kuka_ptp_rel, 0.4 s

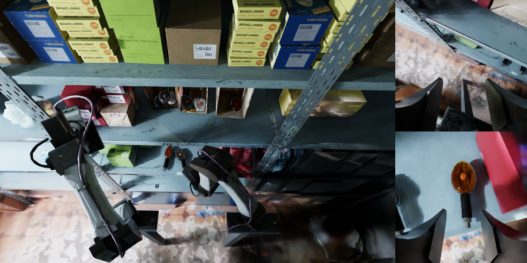R joints 53 134 35 52 58 43, 301 -65 90, 89 -22 -39, -24 -97 -1, 48. L joints 36 56 76 -64 9 8, 201 369 472, 67 29 -68, 41 -91 1, 59. Camera -163 -20 1143, 54 1 -84, 2 -100 1

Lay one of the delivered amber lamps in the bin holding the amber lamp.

R: PTP_REL {A1 0.10, A2 0.46, A3 -0.35, A4 1.37, A5 0.02, A6 -0.38}
R: GRIP(47.2)
L: GRIP(59.3)
